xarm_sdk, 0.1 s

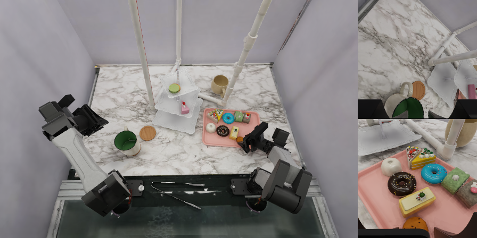R 225 -295 23, 66 56 -50, 65 -76 1, 57. L 210 344 243, 68 -23 -69, 31 -77 56, 32. Camera -167 42 961, 49 -1 -87, -1 -100 0
right.set_servo_cartesian([224.8, -295.4, 23.1, 178.6, -59.9, 41.5])
right.set_gripper_position(652)
left.set_servo_cartesian([210.3, 344.0, 242.6, 141.2, -27.1, 42.0])
left.set_gripper_position(370)

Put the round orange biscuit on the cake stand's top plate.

right.set_servo_cartesian([227.0, -290.4, 15.8, 181.6, -59.6, 37.9])
right.set_gripper_position(650)
left.set_servo_cartesian([210.5, 344.0, 242.7, 141.2, -27.2, 41.9])
left.set_gripper_position(371)
